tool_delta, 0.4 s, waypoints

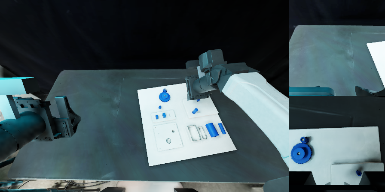R 213 471 261, -5 91 42, 99 0 12, 28. L -243 319 109, -1 67 75, 100 1 1, 74. Camera 552, -2 86 51, 100 2 0

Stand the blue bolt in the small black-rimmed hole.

R515549507500500497499 L500500500500500500500
